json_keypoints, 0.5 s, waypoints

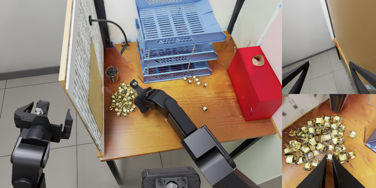R 536 42 14, 43 46 -78, 73 -68 0, 13. L 351 302 326, 93 -2 -36, -14 -95 -29, 99. Camera 30 51 931, 51 -3 -86, -6 -100 0
{"right": {"points": [484.8, -13.4, 107.6, 524.1, 52.7, 14.1, 548.1, 30.4, 14.1]}, "left": {"points": [239.3, 304.1, 369.3, 342.9, 245.3, 308.0, 359.0, 358.2, 343.1]}}

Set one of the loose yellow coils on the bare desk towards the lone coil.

{"right": {"points": [459.5, -47.0, 140.8, 505.0, 14.7, 48.0, 519.6, 1.0, 48.1]}}
